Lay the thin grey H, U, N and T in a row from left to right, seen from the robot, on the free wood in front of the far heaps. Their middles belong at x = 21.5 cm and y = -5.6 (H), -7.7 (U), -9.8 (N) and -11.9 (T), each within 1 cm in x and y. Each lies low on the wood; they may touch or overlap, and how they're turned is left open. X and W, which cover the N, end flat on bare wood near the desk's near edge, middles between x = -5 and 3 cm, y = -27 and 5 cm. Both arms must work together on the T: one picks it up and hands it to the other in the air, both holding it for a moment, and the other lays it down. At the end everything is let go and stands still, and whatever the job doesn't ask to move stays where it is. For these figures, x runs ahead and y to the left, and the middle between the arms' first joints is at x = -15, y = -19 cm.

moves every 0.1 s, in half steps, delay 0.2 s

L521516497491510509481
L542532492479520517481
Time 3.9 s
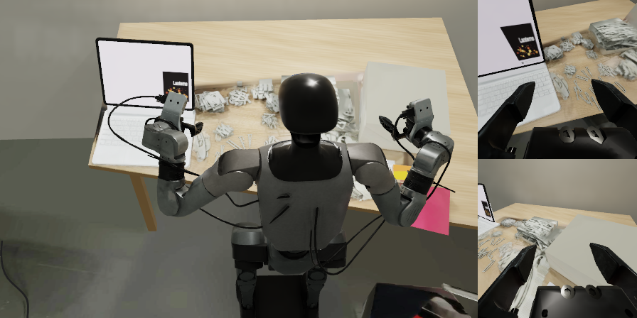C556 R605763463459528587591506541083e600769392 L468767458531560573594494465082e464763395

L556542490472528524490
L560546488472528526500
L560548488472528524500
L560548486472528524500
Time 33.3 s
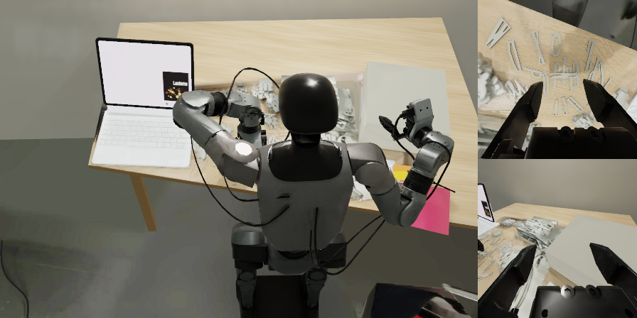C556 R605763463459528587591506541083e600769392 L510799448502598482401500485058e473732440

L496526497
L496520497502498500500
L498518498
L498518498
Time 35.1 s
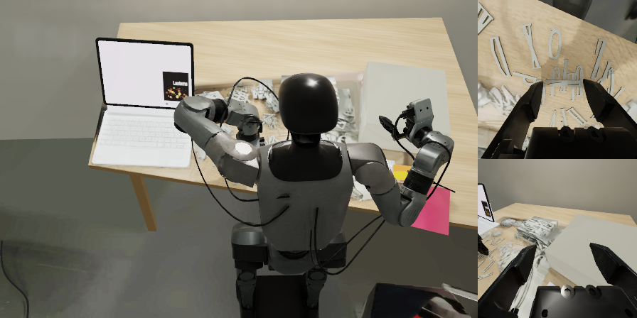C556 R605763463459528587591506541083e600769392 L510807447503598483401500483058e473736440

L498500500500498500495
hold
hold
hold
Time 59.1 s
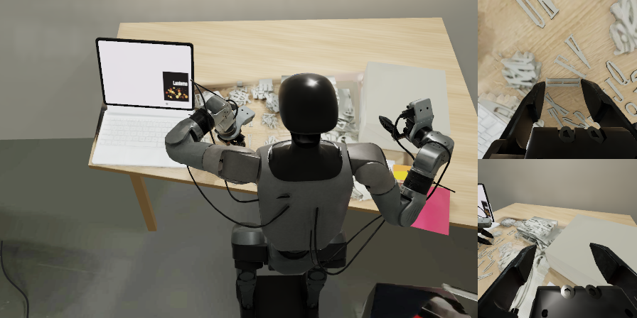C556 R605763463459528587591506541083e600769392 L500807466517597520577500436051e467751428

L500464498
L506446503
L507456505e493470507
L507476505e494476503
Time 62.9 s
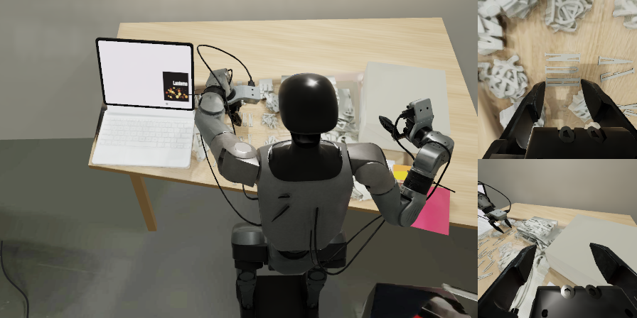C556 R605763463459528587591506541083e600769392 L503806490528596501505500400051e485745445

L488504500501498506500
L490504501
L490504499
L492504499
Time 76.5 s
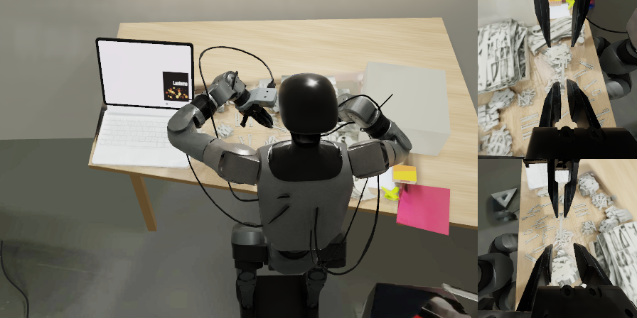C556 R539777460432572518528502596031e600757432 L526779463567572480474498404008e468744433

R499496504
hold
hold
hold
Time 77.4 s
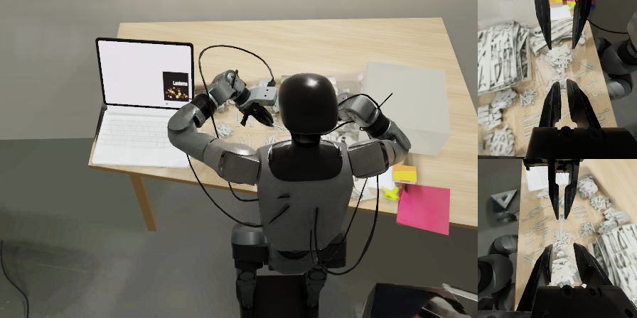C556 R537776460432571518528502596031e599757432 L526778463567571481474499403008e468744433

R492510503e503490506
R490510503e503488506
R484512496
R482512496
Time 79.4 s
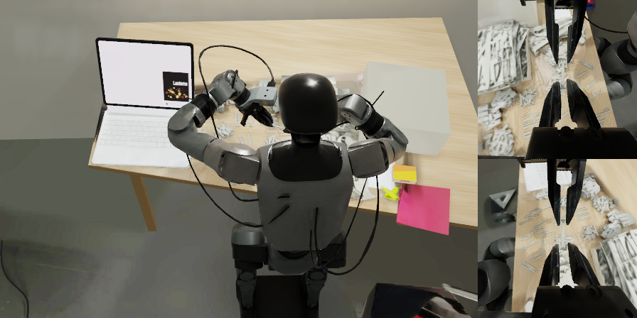C556 R533779461432571518528502596013e597757434 L526778463567572481474499403012e468744433

R499498504 L498500498
R501498504
hold
hold
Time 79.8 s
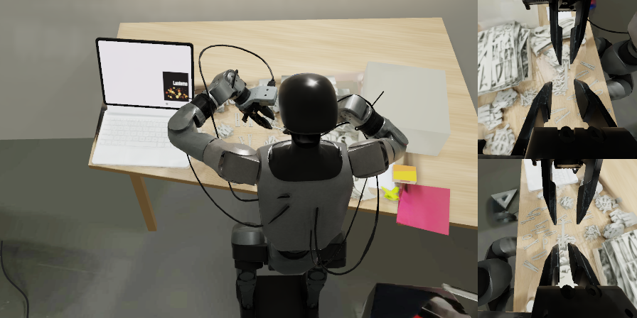C556 R533780460432571517527503596012e597757434 L526778463568571481474499403030e468744433

L470498498498488500531
L440496496498476500531
L442496494500478500517
R494504511497512495490 L449492491500478498500
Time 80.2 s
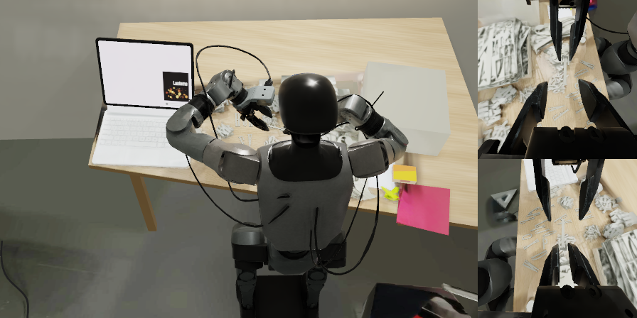C556 R533780460432571517527503596012e597757434 L522778464568572484479498402051e467744431

R491510519495526491490e457516518 L441492492501476496500
R494512517493526491490e457514516 L445492492500478498500
R500518516489528488490 L446490495503478496500
R495518520489532488490 L438490495500474498500
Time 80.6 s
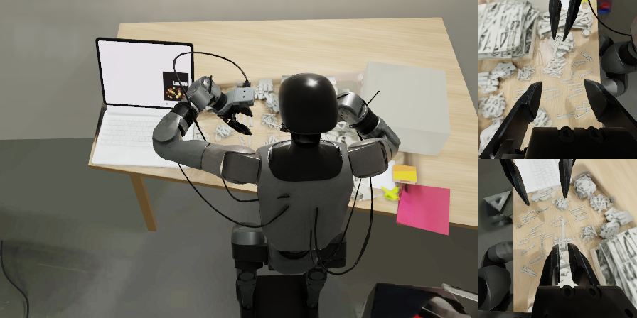C556 R532780463435573523536502593012e593759436 L510778462569572494496496400060e460740422

R492516513489526490490 L444492494500476498500
R494516511489526490490 L444490498503476496500
R492516515489530490490e484488516 L434492497500472498500
R490514511489524492490e496480518 L440494498500476498500
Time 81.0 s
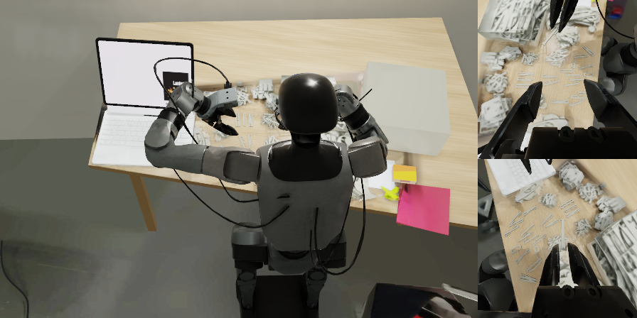C556 R531782467446577532553502585012e587760438 L500776461570571504510496401060e457735414

R488518512489528490490 L469494502502486498500
R482522514487534490490 L490498503
R481524520488542488490 L494500501
R483526522488544488490 L494502499
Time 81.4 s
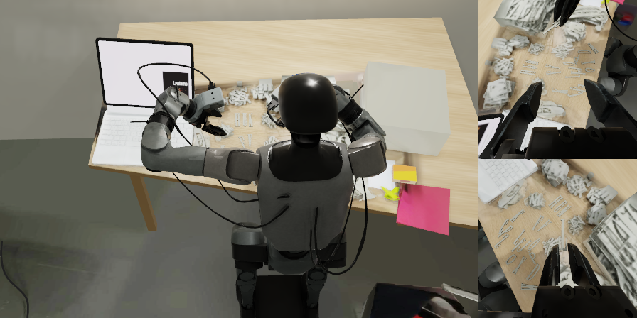C556 R530784471456581538567501574012e584758441 L492775461570571513521496402060e456731409

R478532529495544493490 L494502499
R473536535502544498490 L494502499
R472538545510546499490 L494502499
R470540544510546501490 L496502499
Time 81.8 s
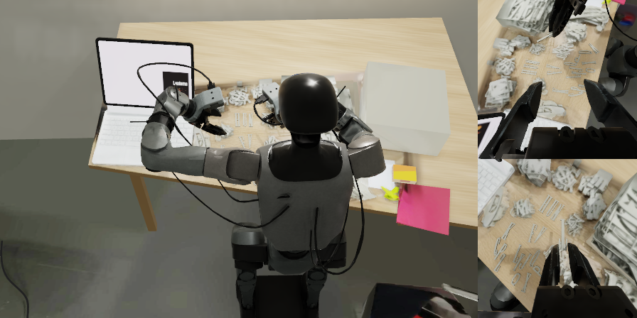C556 R525789475470585543584502554012e576759442 L492775461569571513522497402060e456731409

R470540540512546502490
R473538537512544500490
R482526526508530499490
R489524523508524499490
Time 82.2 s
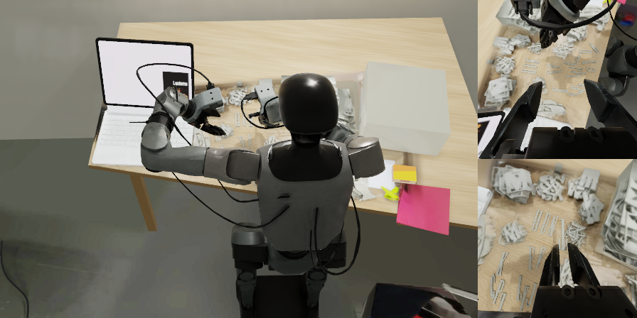C556 R519795481483582554596502528012e567761439 L492776461569571513522497403060e456731409

R487522518508520499490
R482522514508518499490
R488518511506512499490
R493516507504508499490
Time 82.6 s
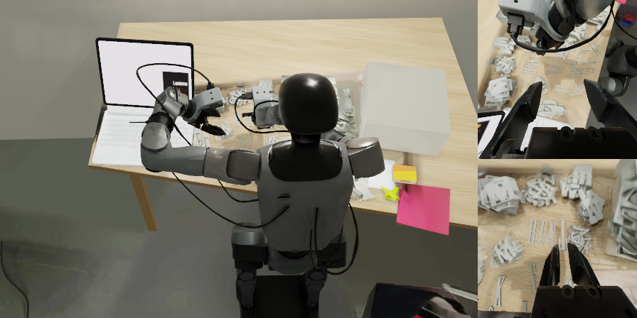C556 R517800485492581558599501512012e561761438 L492776461569571513522497403060e456731409

R494514503
R492510501504502499490
R492510501
R490510499504500499490
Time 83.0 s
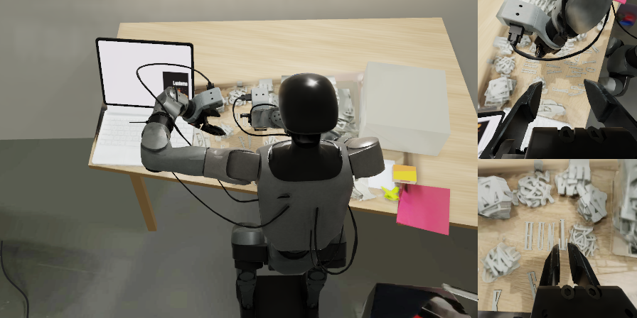C556 R517804486496580559600501504012e557761437 L492776461569571513522497403060e456731409

R490510499
R490506499
R492500499
R490498499
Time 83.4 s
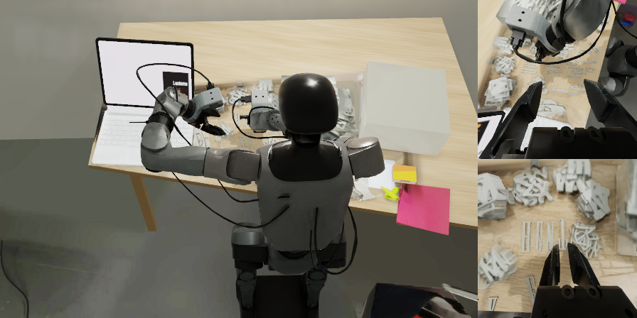C556 R517806487498580560600501502012e556761436 L492776461569571513522497403060e456731409

R490496497
R490496497
R490496497
R492496497
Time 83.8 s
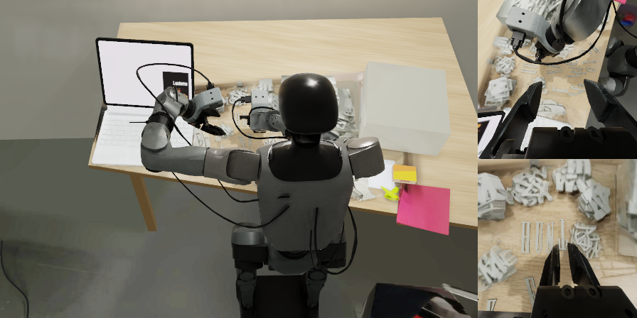C556 R517806487498580560600501502012e556761436 L492776461569571513522497403060e456731409

R494496499
R496496499
hold
hold
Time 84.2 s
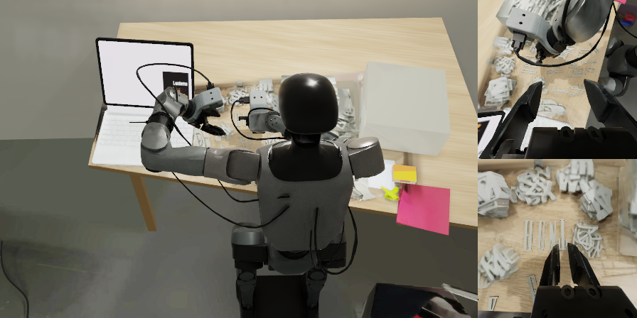C556 R516806486497579561600501504012e556761436 L492776461569571513522497403060e456731409

hold
hold
R500502500500502500514
R500502500500502500507
hold
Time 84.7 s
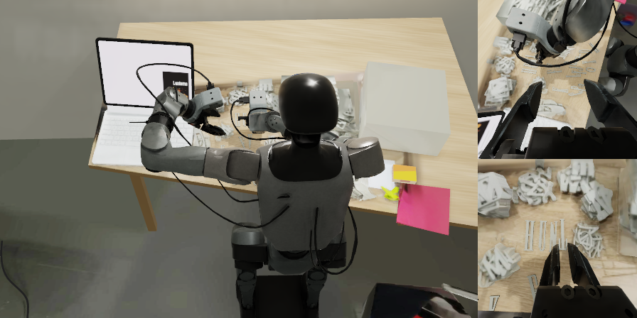C556 R516806486497579561600501504014e556761436 L492776461569571513522497403060e456731409

hold
hold
hold
hold
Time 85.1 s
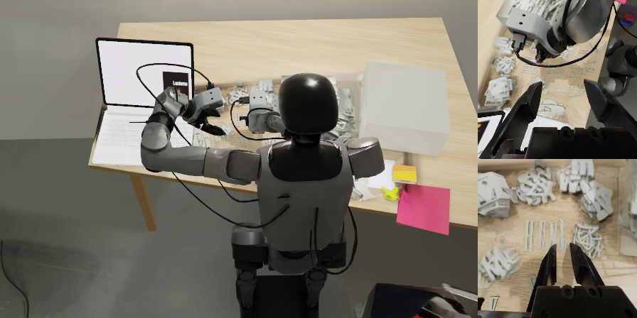C556 R516806486497579561600501504019e556761436 L492776461569571513522497403060e456731409

R501476496
R499450492
R495416475498498502540
R497398461498498502540
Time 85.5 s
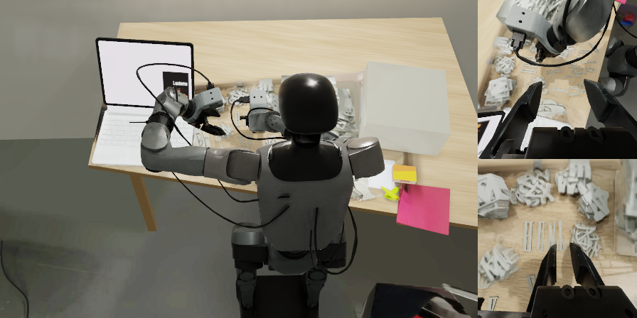C556 R516804486499579562600499503019e556761436 L492776461569571513522497403060e456731409

R498428471497498504527
R498468484497500504508
R503496494
hold
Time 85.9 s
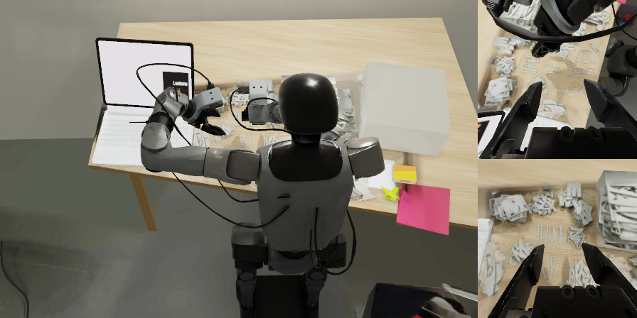C556 R516790482498578562600500504058e557761437 L492776461569571513522497403060e456731409

hold
hold
hold
hold
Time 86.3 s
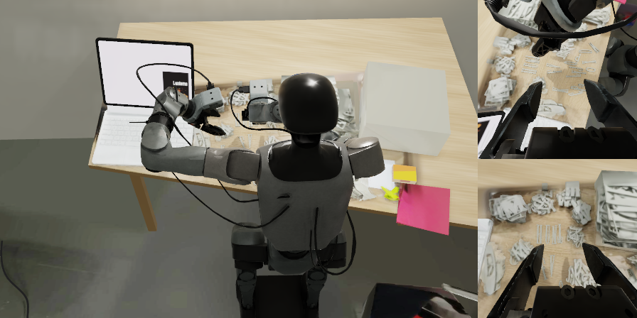C556 R516789482498579562600500503059e557761437 L492776461569571513522497403060e456731409

hold
hold
hold
hold
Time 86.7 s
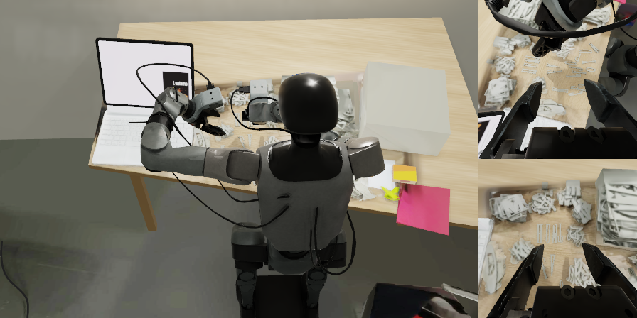C556 R516789482498579561600500503059e557761437 L492776461569571513522497403060e456731409

hold
hold
hold
hold
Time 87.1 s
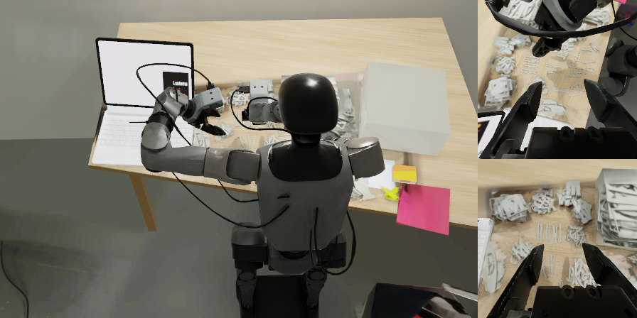C556 R516789482498579561600500503059e557761437 L492776461569571513522497403060e456731409

hold
hold
hold
hold
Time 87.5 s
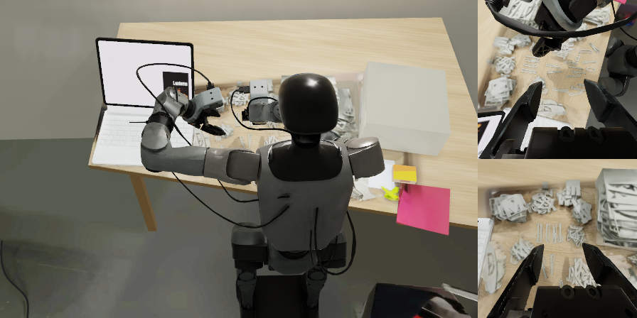C556 R516789482498579561600500503059e557761437 L492776461569571513522497403060e456731409

done
